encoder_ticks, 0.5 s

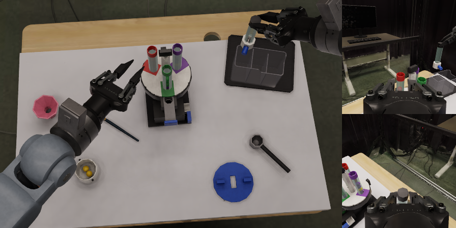R joints 46 40 -97 81 92 -15 -18, 679 -183 260, 54 53 -65, 69 -72 -1, 26. L joints 27 -35 20 -108 -60 17 -6, 595 92 243, 76 -56 -34, -59 -80 -1, 28. Camera 175 44 1147, 32 -2 -95, -7 -100 0
2575,2507,946,2965,3097,1879,1845,26,2358,1652,2275,821,1363,2245,1982,28

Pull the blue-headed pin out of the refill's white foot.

2549,2513,946,2952,3085,1906,1843,0,2358,1652,2275,821,1363,2245,1982,28
